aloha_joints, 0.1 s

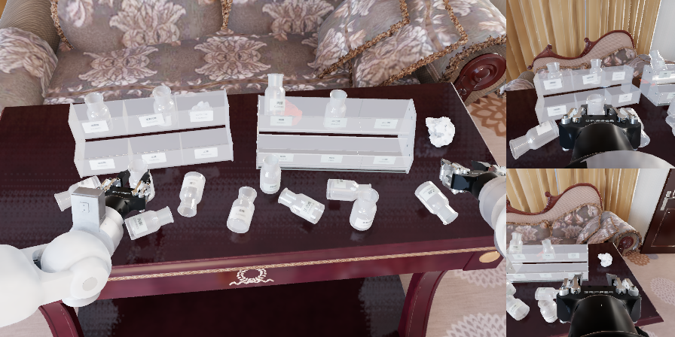R joints -5 3 -14 120 119 -36 48, 551 -388 202, 84 -8 -53, -9 -100 0, 53. L joints 136 33 -79 -116 -101 -11 -42, 629 193 93, 92 -15 -35, -16 -99 0, 34. Camera -3 -11 838, 65 -2 -76, -2 -100 1
[2.368, 0.580, -1.386, -2.016, -1.757, -0.198, -0.731, 0.33, -0.093, 0.048, -0.236, 2.101, 2.075, -0.629, 0.834, 0.51]

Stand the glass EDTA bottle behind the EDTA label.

[2.297, 0.645, -1.462, -2.026, -1.868, -0.135, -0.814, 0.00, -0.093, 0.048, -0.236, 2.101, 2.075, -0.629, 0.834, 0.52]
